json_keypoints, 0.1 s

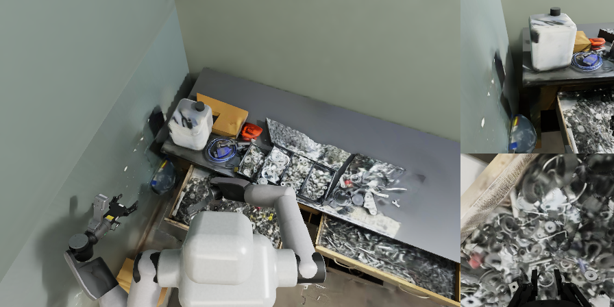R 287 88 -150, -15 13 -98, 91 41 -8, 22. L 268 426 159, 77 -31 -56, -39 -92 -3, 70. Camera -18 -11 1293, 40 0 -91, 0 -100 0
{"right": {"points": [304.7, 72.0, -32.0, 268.3, 79.5, -148.0, 306.1, 96.8, -151.3]}, "left": {"points": [175.1, 463.2, 226.1, 249.9, 384.6, 157.8, 285.2, 467.8, 160.5]}}

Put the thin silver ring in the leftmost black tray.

{"right": {"points": [304.5, 69.8, -17.9, 270.4, 80.0, -134.0, 305.0, 94.4, -136.8]}}
